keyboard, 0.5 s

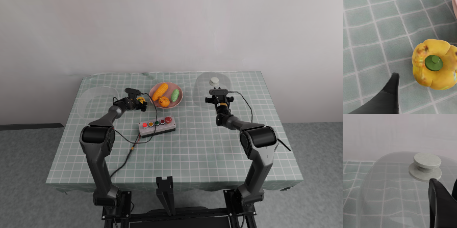R 225 740 621, 0 15 99, 100 -1 0, 17. L -203 830 602, 18 78 60, 95 1 -30, 74. Camera 884, -2 84 54, 100 2 0

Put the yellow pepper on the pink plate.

L> d3 f2 w17
